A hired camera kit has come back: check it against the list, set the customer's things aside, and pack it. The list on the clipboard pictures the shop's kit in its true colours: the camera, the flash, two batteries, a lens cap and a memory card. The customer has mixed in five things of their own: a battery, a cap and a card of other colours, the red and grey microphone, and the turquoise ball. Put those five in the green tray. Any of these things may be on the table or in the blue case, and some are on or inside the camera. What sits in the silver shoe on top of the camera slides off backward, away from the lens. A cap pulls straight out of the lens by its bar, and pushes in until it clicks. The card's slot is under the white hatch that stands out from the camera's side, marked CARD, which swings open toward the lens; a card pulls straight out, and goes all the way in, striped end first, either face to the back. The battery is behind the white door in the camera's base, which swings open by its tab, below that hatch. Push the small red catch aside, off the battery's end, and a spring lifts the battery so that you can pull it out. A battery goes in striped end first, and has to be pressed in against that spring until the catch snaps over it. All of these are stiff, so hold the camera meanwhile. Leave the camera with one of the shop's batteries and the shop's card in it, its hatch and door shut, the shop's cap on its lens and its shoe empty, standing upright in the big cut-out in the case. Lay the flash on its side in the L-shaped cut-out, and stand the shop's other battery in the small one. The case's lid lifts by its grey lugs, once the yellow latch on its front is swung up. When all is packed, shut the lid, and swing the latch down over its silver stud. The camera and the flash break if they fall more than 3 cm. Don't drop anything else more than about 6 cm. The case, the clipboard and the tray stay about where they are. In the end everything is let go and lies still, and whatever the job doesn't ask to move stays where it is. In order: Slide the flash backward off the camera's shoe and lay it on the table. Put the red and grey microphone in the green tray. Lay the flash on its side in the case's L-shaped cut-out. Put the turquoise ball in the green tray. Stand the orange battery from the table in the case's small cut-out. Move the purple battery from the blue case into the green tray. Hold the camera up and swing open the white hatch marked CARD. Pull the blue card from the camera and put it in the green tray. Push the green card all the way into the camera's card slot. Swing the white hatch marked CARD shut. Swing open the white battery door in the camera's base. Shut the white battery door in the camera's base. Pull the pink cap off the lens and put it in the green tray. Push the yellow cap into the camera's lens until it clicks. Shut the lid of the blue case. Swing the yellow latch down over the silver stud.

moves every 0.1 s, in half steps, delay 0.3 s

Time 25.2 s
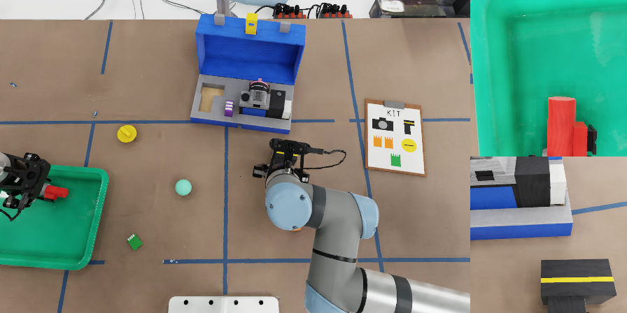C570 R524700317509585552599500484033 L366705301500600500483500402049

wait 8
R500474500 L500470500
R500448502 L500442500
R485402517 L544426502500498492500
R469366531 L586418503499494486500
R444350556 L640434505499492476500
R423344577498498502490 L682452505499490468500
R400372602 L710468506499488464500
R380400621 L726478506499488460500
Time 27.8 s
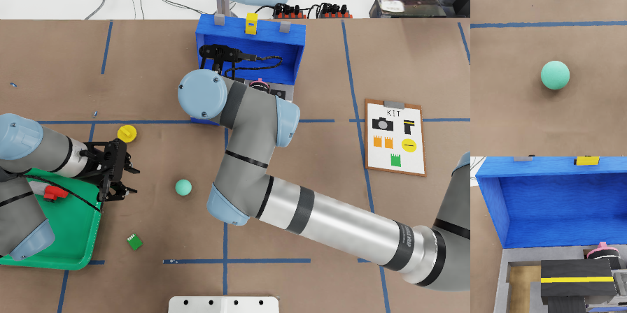C570 R485673356507586550599500485033 L436691302541591500497501400049

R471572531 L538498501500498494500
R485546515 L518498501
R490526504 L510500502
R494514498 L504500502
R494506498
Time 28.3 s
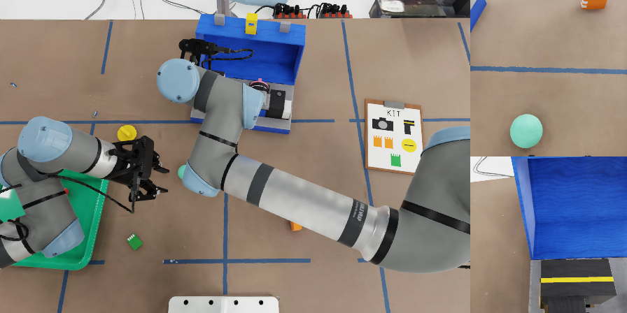C570 R474687369506586550599501486033 L452690303549587500500500400049

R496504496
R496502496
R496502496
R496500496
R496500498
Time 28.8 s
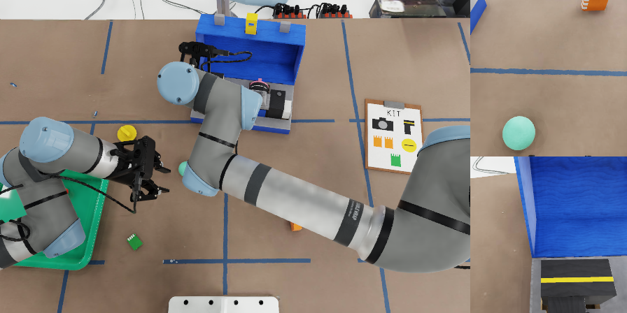C570 R473689370506586550599501487033 L453690303550587500500500400049

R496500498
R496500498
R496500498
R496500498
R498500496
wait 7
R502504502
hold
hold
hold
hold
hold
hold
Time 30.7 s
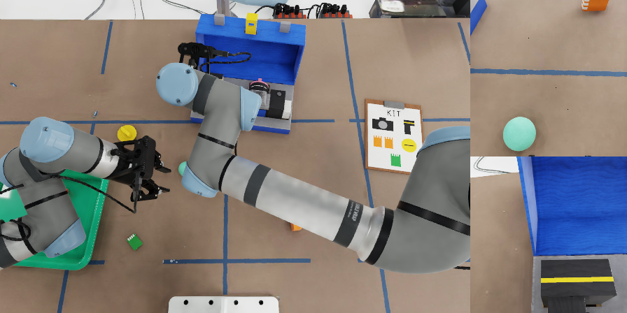C570 R473689369506586550599501487033 L453690303550587500500500400049

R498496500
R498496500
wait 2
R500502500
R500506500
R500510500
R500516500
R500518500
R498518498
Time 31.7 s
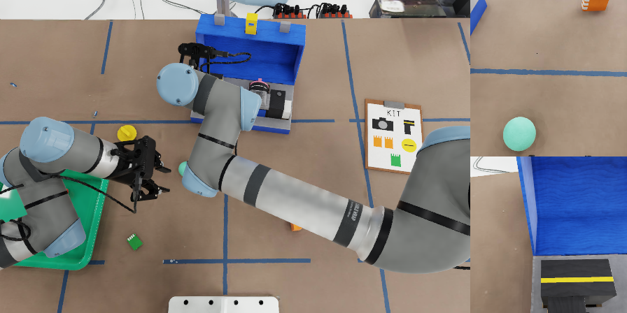C570 R473690369506586550599501487033 L453690303550587500500500400049

R498514498
R498510498
R498506498
R500504498
hold
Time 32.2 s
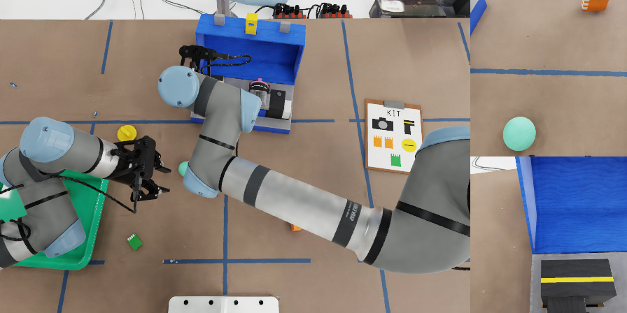C570 R473692369506586550599501487033 L453690303550587500500500400049

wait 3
R500510500
R500520500
R502528500
R500534502
R500526502
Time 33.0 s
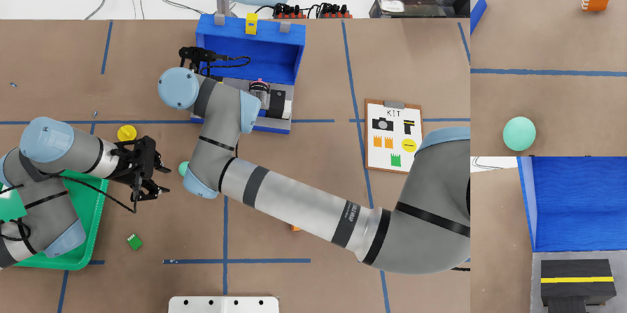C570 R473693369506586550599501487033 L453690303550587500500500400049

R498518502
R498510500
R498504500
hold
hold
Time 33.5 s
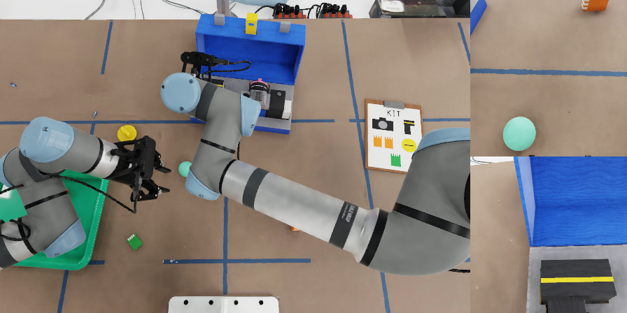C570 R473697369506586550599501487033 L453690303550587500500500400049

hold
L509508524500500498512
L516516545500500498512
L531536573500500498512
L541550593500500500512
L549564576
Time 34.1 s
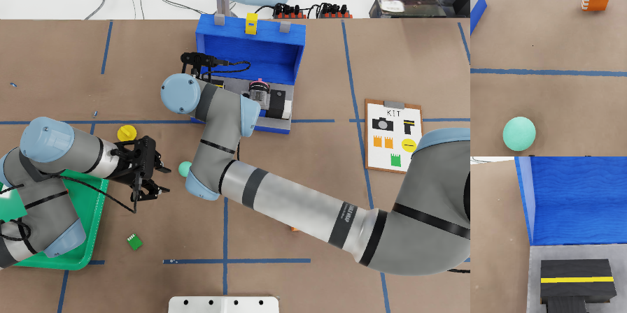C570 R473697369506586550599501487033 L453691303550587500500500400049

L552574556
L547570534
L541564518
L530546507
L520528503
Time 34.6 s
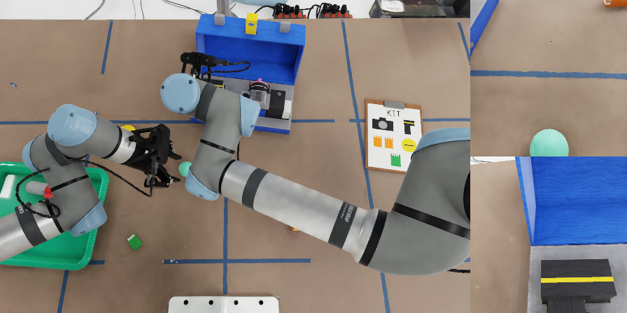C570 R473697369506586550599501487033 L459699314550587500500500400061

L512516502
L506508502
L504504502
hold
hold
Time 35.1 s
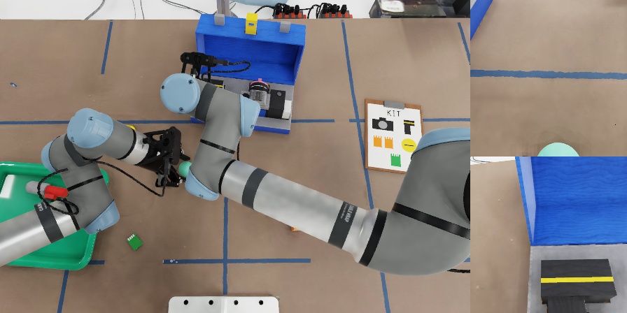C570 R473697369506586550599501487033 L463705315550587500500500400061

hold
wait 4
R500500500498500500514 L500498500500500500460
R500500500498500500513 L500498500500500500460
R500500500498500500513 L500498500500500500460
R502500502498500500513
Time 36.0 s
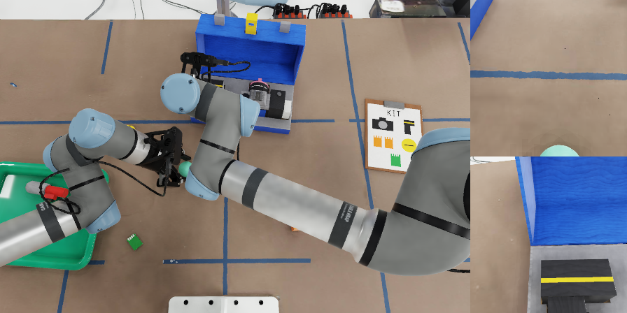C570 R473697369506586550599501487033 L463706315550587500500500400061

R502498502500500500509 L500498500500500500460
R502498504 L500500500500500500465
L498500500500500500466
L498500500500500500466
L498500500500500500466
